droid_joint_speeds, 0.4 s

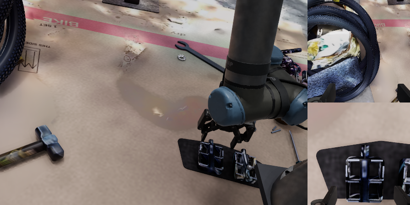R joints -64 -149 -142 20 91 32, 349 -360 83, 0 0 -100, -12 -99 0, 83. L joints -46 -53 -110 -86 72 41, 368 441 749, 48 -1 -88, -1 -100 0, 87. Camera -237 -61 708, 75 -11 -66, 3 -98 20

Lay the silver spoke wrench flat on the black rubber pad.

[-0.02, 0.22, -0.03, -0.20, 0.00, -0.04, 0.08, 0.00, 0.00, 0.00, 0.00, 0.00, 0.00, 0.00]
